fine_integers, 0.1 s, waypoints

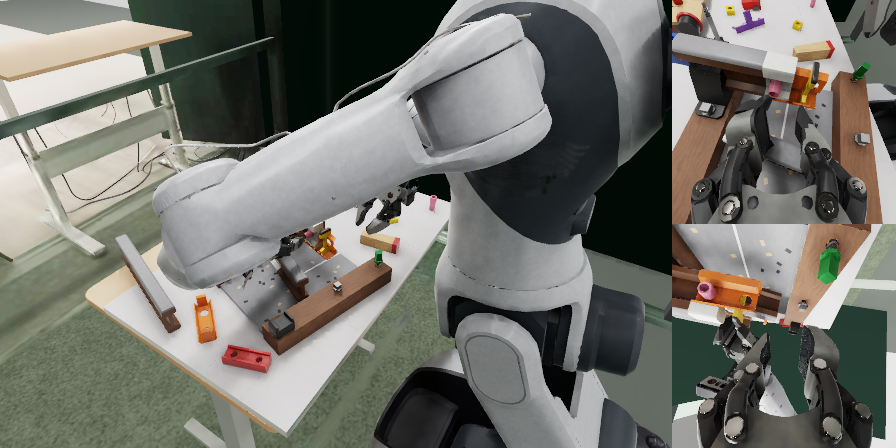R 235 17 148, 24 53 -82, -97 16 -18, 30. L 359 106 119, -12 -92 -38, -99 9 10, 22. Camera -114 660 698, 44 -67 -60, -83 -55 0
23491,1686,14770,-17059,19091,3288,3010,35861,10586,11863,14435,-14790,8555,2228

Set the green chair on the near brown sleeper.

23631,1883,15097,-18103,18623,3025,2916,37284,10955,12295,15403,-14479,8516,2258
